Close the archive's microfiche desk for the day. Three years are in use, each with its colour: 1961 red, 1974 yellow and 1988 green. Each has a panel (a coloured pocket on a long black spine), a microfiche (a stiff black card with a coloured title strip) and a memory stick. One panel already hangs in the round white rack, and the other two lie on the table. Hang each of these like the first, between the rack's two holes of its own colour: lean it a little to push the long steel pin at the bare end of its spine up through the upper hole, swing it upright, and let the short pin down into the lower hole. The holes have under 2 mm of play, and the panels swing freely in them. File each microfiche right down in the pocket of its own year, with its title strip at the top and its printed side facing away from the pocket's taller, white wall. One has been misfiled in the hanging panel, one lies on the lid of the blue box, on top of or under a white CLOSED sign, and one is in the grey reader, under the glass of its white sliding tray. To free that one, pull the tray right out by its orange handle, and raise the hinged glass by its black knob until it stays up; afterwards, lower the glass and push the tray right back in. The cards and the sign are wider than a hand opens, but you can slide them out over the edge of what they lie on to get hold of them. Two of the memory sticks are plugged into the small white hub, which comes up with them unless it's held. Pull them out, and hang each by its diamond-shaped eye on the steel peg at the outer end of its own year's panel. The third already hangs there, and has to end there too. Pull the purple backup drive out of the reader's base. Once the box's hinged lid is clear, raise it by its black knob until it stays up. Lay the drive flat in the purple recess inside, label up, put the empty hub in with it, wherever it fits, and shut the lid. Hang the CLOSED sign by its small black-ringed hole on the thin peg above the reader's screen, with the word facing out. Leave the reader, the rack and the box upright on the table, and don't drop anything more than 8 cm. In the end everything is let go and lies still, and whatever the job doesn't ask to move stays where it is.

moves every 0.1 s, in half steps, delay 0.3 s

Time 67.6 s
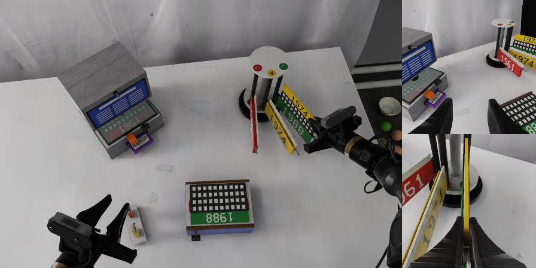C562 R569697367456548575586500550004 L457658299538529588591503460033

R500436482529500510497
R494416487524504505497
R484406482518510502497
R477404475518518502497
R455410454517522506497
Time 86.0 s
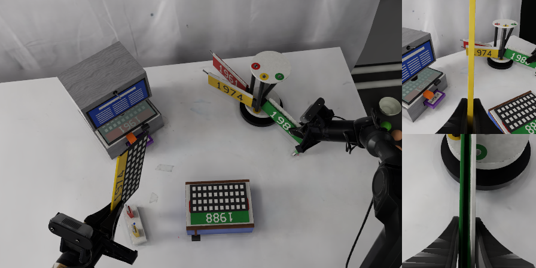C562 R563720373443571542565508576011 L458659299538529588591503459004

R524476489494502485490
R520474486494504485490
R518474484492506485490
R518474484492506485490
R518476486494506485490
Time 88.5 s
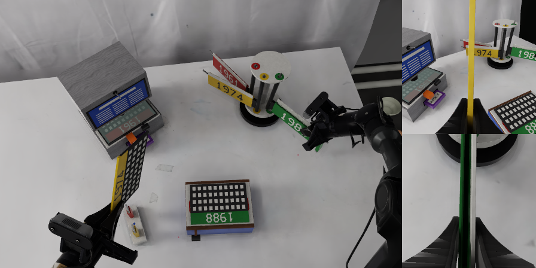C562 R569713369459584536569503572011 L458659299538529588591503459004

hold
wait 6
R502496496496500498490
R505490493493502493490
R507486491491504491490
R509486489492504487490
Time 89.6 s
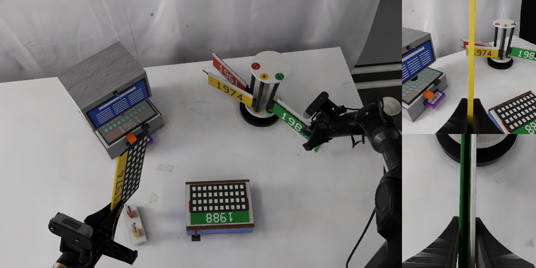C562 R569713369459584536569503572011 L458659299538529588591503459004

R509486491492504487490
R509486491492504487490
R505490495495504491490
R502496498497502496490
R502508500
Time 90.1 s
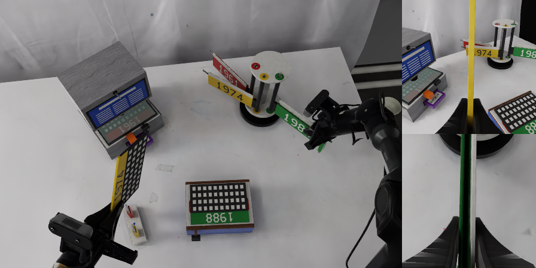C562 R570710367464588532570502571011 L458659299538529588591503459004

R502518500
R502518502
R502516500
R500516498
R500516498
R498518500
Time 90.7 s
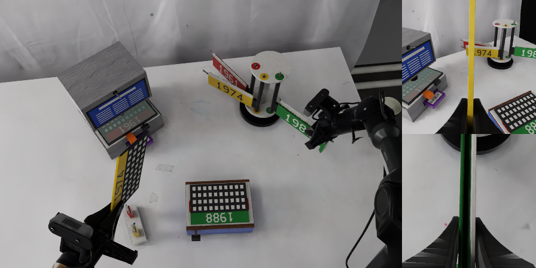C562 R571710366466589531571502571011 L458659299538529588591503459004

R498520502500500500490
R496522502
R496522502502500502490
R496520503
R496520503502500502490
R496520502
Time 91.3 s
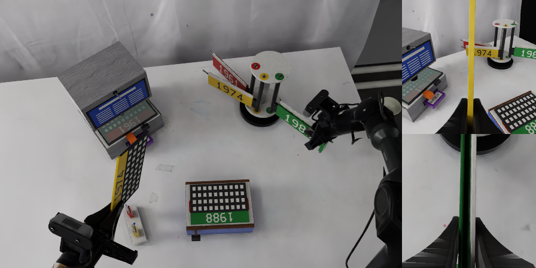C562 R571711367466588532571502571011 L458659299538529588591503459004

R496520502502500502490
R496520502
R496518500
R498514498
R498514498
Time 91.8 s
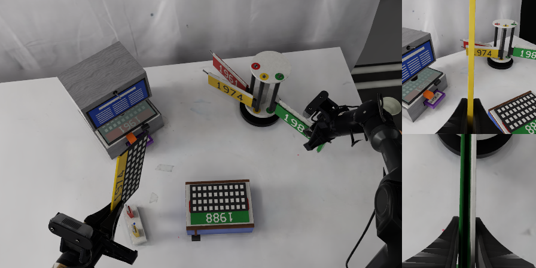C562 R570712367464587534571501571011 L458659299538529588591503459004

R498514498
R498514498
R498512498
R498510498
R498506496
R498504496
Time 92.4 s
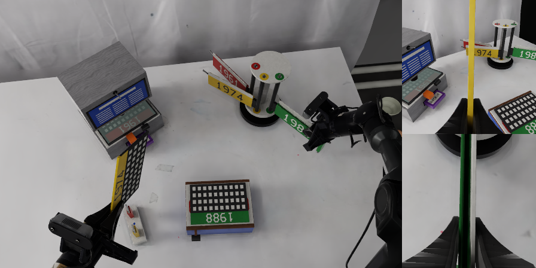C562 R570713368464587535571501571011 L458659299538529588591503459004

hold
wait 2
R500500498498502500514
R500500500498502500509
R500500500498500500506
hold
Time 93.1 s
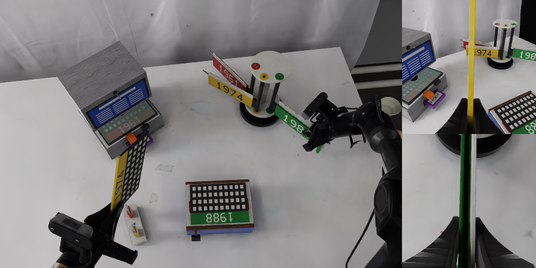C562 R570713368464587535571501571012 L458659299538529588591503459004

hold
R500496504
R492492497502510500500
R483490490504522500500
R474492481504528500500
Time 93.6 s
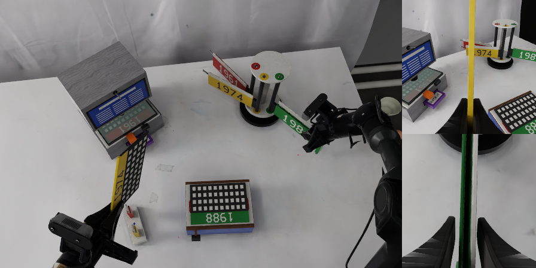C562 R570714367464587533571502571020 L458659299538529588591503459004

R474492483504532498500
R475492487504534498500
R475492487504536498500
R475492489506536499500
R475492491506534499500
